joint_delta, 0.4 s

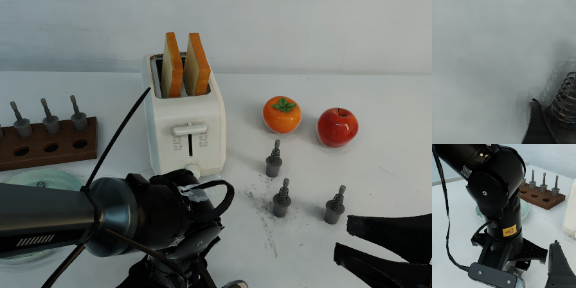R joints 8 49 -16 -77 -50 57, 195 -104 226, 54 83 -17, 84 -54 1, 29. L joints -47 107 -63 19 51 82, 261 87 16, 18 16 -97, -60 80 2, 40. Camera 19 29 507, 73 -2 -68, -1 -100 2

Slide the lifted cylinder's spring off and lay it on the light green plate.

R500500500500500500501 L423511517656525315500
